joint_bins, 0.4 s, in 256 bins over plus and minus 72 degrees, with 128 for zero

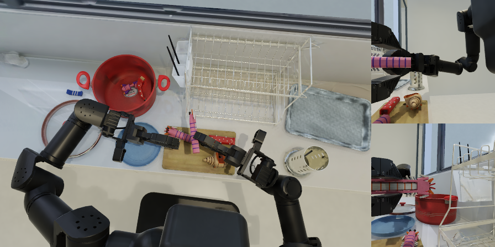R joints 11 -25 5 -120 -122 48 -12, 353 20 190, 35 94 0, 3 -1 -100, 29. L joints -35 57 -40 -88 -55 -76 25, 319 90 189, -10 -99 1, 3 -1 -100, 54. Camera 147 35 1019, 29 4 -96, 13 -99 0

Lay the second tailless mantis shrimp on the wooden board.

128 128 128 128 128 128 128 0 128 122 122 120 139 140 112 124
